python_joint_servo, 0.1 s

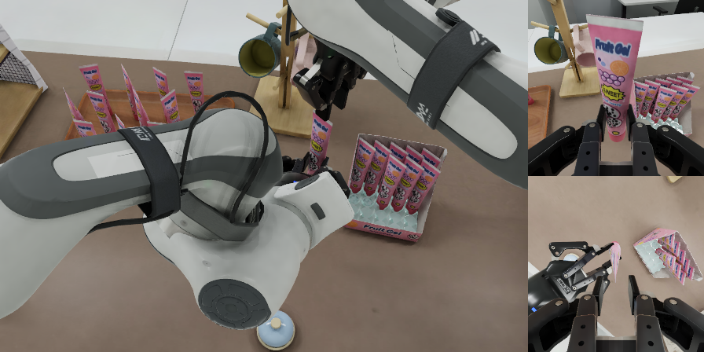R joints 70 11 -36 -75 6 86 -11, 458 -31 375, 0 2 -100, 75 -66 -1, 30. L joints -26 -11 -29 -132 91 152 -113, 452 -20 250, 86 -22 -46, -25 -97 -1, 26. Camera 2 2 851, 57 7 -82, 12 -99 -1
right.servo_j([1.221, 0.191, -0.622, -1.317, 0.102, 1.494, -0.198])
right.gripper.move(0.030)
left.servo_j([-0.452, -0.184, -0.511, -2.311, 1.587, 2.657, -1.964])
left.gripper.move(0.026)

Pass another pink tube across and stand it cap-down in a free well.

right.servo_j([1.214, 0.239, -0.624, -1.262, 0.109, 1.465, -0.166])
left.servo_j([-0.451, -0.176, -0.512, -2.304, 1.579, 2.657, -1.959])
left.gripper.move(0.000)
